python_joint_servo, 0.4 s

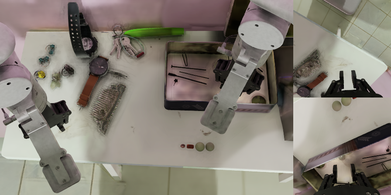R joints 125 32 -131 -94 23 -17 67, 425 -145 57, 2 1 -100, 42 91 1, 29. L joints -136 47 133 -116 -23 -5 -72, 330 197 73, 0 0 -100, -54 84 0, 17. Camera 138 -6 708, 37 4 -93, 2 -100 -4
right.servo_j([2.181, 0.553, -2.290, -1.647, 0.401, -0.297, 1.173])
right.gripper.move(0.029)
left.servo_j([-2.366, 0.822, 2.329, -2.026, -0.406, -0.094, -1.249])
left.gripper.move(0.017)

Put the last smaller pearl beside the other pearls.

right.servo_j([2.112, 0.538, -2.311, -1.653, 0.317, -0.329, 1.102])
right.gripper.move(0.028)
